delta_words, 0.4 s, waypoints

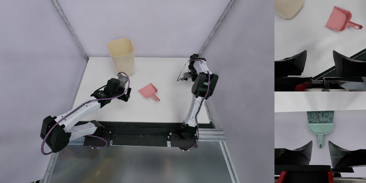R 564 725 559, 66 75 -3, 6 0 100, 57. L -105 695 382, 40 66 63, 87 -5 -50, 96. Camera 835, -1 87 50, 100 1 0

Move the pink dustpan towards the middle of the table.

R left 6 up 32 tipaway 2 tipright 2 open 1 L tipaway 0
